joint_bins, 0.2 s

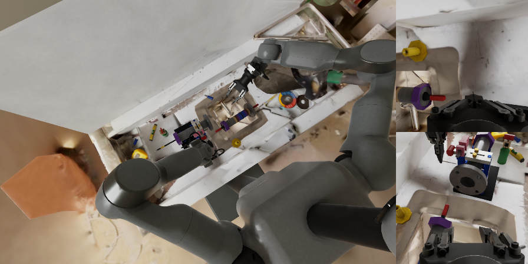R joints 32 39 -92 77 49 10 -63, 469 -147 166, -17 62 -77, 96 27 0, 46. L joints 129 66 -55 -120 17 5 18, 326 86 100, 8 -26 -96, 4 96 -26, 2. Camera 264 182 1069, 16 -9 -98, -52 -85 0

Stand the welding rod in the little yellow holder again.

128 128 128 128 128 128 128 131 128 127 130 121 130 135 129 0
